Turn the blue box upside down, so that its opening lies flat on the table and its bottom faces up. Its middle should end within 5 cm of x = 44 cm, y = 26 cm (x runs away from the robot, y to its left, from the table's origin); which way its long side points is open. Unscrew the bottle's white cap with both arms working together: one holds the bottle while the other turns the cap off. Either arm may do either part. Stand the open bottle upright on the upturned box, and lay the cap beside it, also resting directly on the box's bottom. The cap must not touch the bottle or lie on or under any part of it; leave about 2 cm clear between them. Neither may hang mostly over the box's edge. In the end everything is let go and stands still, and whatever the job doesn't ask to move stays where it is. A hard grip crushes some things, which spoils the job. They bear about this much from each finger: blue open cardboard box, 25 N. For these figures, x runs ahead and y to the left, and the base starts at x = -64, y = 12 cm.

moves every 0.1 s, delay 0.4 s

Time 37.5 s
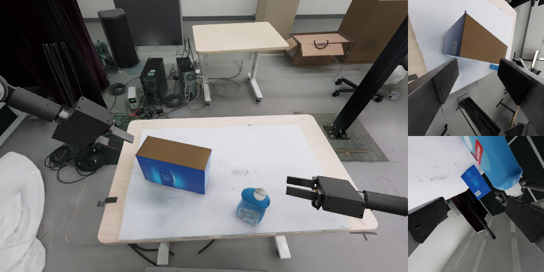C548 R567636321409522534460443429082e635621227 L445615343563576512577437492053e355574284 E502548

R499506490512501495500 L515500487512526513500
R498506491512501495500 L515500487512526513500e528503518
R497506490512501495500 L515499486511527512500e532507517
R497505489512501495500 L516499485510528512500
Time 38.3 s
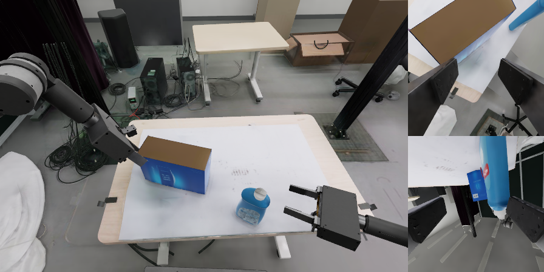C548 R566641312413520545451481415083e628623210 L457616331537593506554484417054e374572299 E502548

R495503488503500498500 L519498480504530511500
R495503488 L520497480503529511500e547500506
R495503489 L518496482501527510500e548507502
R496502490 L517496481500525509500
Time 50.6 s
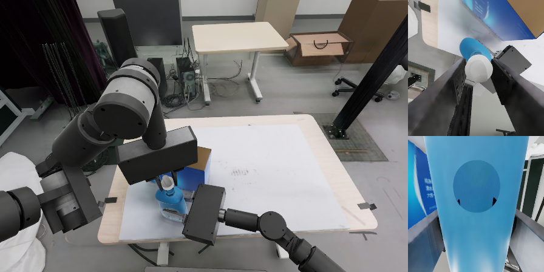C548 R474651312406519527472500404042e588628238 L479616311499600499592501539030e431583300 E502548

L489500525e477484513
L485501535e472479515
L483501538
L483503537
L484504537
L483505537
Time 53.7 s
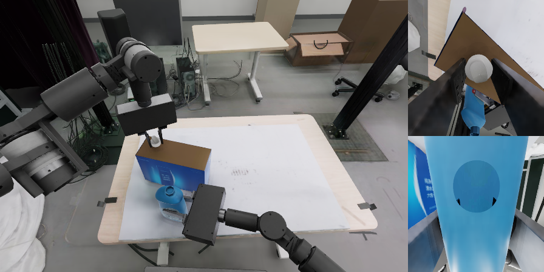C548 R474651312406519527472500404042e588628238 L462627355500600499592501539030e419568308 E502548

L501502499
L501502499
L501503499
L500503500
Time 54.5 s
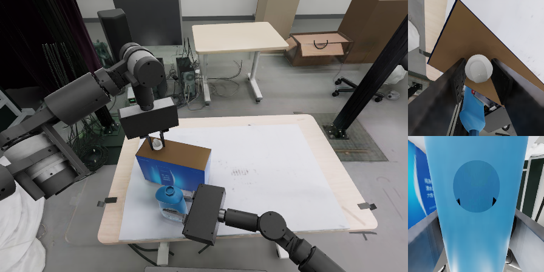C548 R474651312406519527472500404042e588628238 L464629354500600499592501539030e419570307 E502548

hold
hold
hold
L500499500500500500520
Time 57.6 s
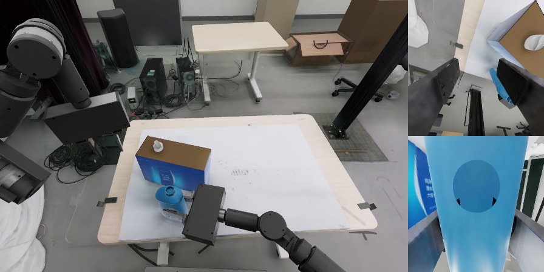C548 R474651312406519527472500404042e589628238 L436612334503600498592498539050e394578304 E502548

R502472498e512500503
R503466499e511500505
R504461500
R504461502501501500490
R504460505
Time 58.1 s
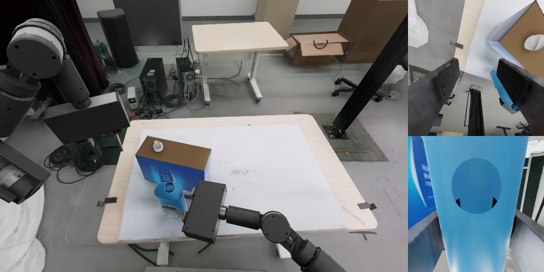C548 R475643312406518527472498404042e589628237 L436612334503600498592498539050e394578304 E502548

R505462511e502496518
R505463514501501499490e505495526
R504466521
R504471526501501500490
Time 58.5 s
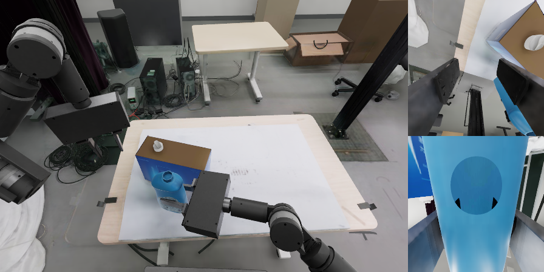C548 R476627311406519528472499404042e590628239 L436612334503600498592498539050e394578304 E502548

R504475532
R504482535500501500490e510484539
R503488539e513481540
R503493541501502500490
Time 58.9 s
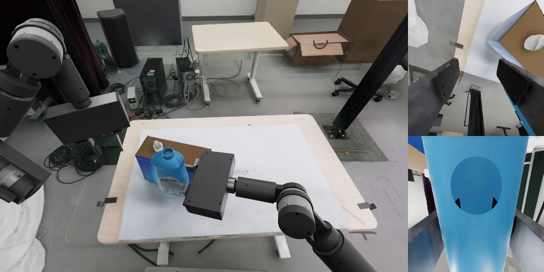C548 R478610320406519529470500405042e591624251 L436612334503600498592498539050e394578304 E502548

R502495535
R502498530e507483525
R501500524e509484522
R501500519500501500490
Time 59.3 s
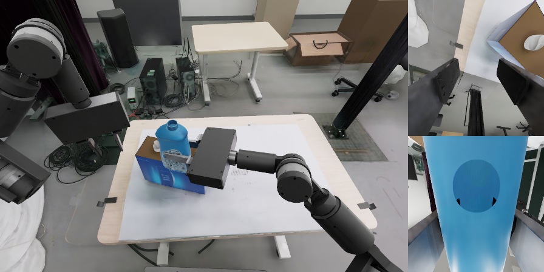C548 R480606335407519531469500405042e593619264 L436612334503600498592498539050e394578304 E502548

R500499512
R500500507
R500500503e505495506
Re506496504
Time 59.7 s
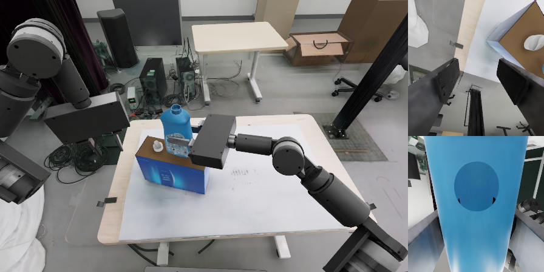C548 R481606348407519532467500406042e594613274 L436612334503600498592498539050e394578304 E502548

hold
hold
hold
hold
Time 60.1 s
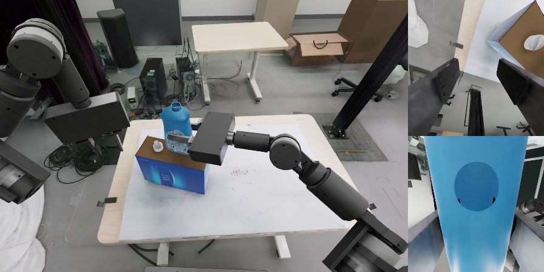C548 R480606349407518532467500406042e595611276 L436612334503600498592498539050e394578304 E502548

hold
R500502500
R500504501
R500504500
R500504500
R500504500e507496504
R500503500e508495505
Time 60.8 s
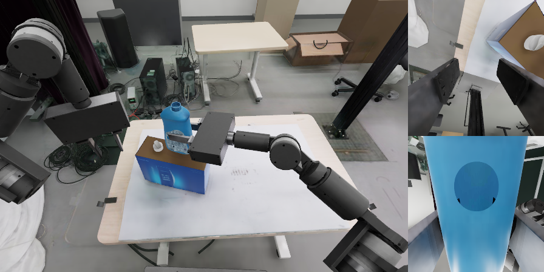C548 R480606349407518532467500406042e595611276 L436612334503600498592498539050e394578304 E502548

R501502501
R501502501
R500503500
R500503500
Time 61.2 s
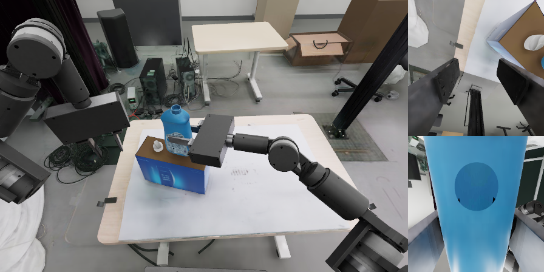C548 R480609350407518532467500406042e596610276 L436612334503600498592498539050e394578304 E502548

R500502500
R500502500e506496504
R500502500e506496504
R500503500
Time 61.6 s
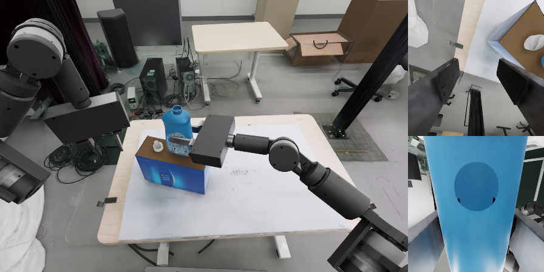C548 R480609350407518532467500406042e597610277 L436612334503600498592498539050e394578304 E502548

R500503500
R500503500
hold
hold
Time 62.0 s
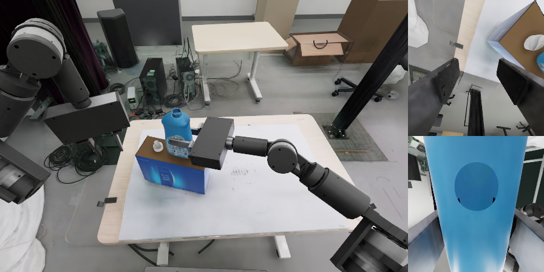C548 R480611349407518532467500405042e598609277 L436612334503600498592498539050e394578304 E502548

hold
hold
hold
R500499500500500500535
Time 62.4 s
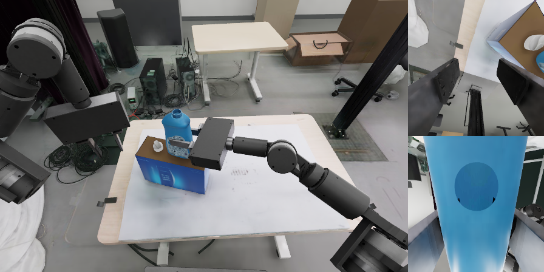C548 R480612349407518532467500405042e598610277 L436612334503600498592498539050e394578304 E502548

R500499500500500500535
R500500500500500500515
hold
hold
hold
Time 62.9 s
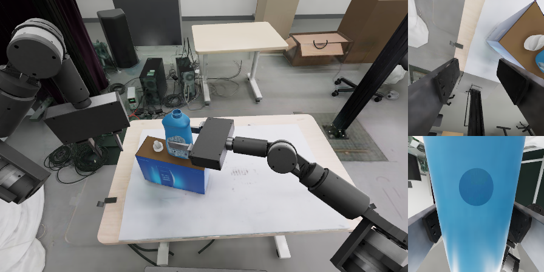C548 R480612349407518532467500405076e598610277 L436612334503600498592498539050e394578304 E502548

R503499499
R506498497
R512497496
R517497495
R521495493
R524493492
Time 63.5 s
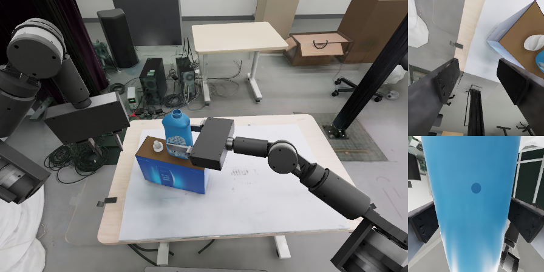C548 R480611349407518532467500405076e599610277 L436612334503600498592498539050e394578304 E502548

R526493492
R526493492
R522492493
R520492493
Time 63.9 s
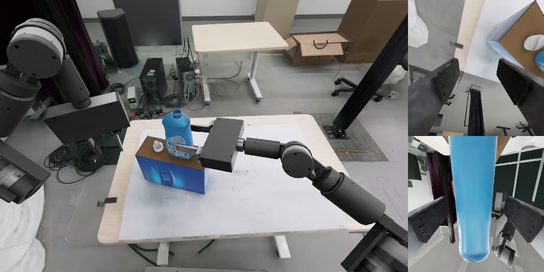C548 R488609346407518532468500405076e606611274 L436612334503600498592498539050e394578304 E502548

R513494496
R507496498
R503499499
hold
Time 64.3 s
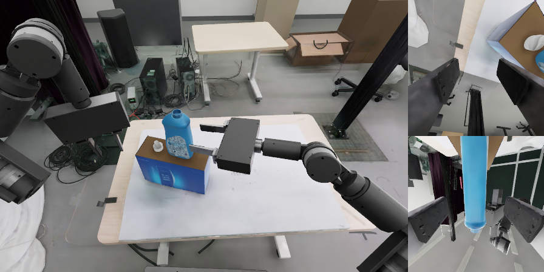C548 R499605342407518532467500405076e614613271 L436612334503600498592498539050e394578304 E502548

hold
hold
hold
hold
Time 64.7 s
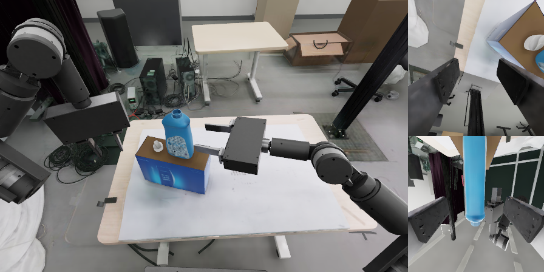C548 R501604342407518532467500405076e617613270 L436612334503600498592498539050e394578304 E502548

hold
hold
hold
hold
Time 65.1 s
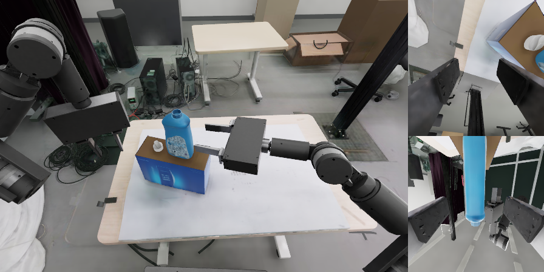C548 R501604342407518532467500405076e617613270 L436612334503600498592498539050e394578304 E502548

hold
hold
hold
hold
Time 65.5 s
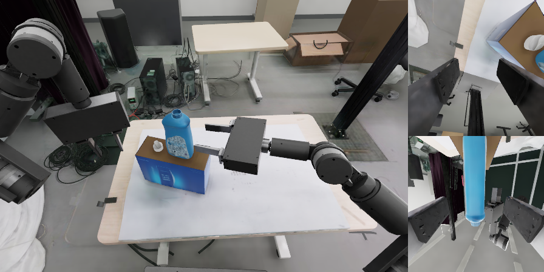C548 R501604342407518532467500405076e617613270 L436612334503600498592498539050e394578304 E502548

done
